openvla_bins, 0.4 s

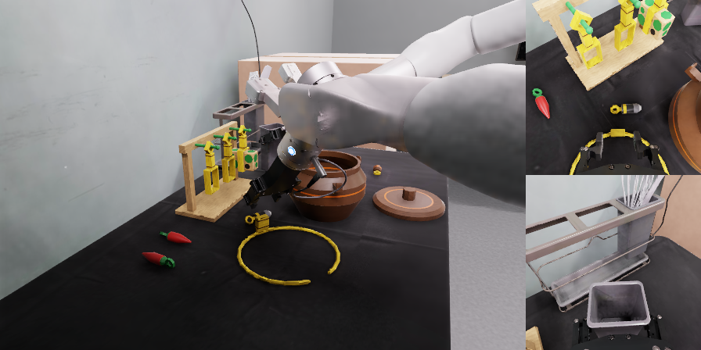R 31 -98 1001, -49 17 85, 83 -21 52, 60. L 5 40 672, -32 51 79, 85 -21 49, 43. Camera 364, -2 -93 -37

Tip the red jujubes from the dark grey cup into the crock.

129 128 128 128 128 128 255 126 144 139 128 128 128 150
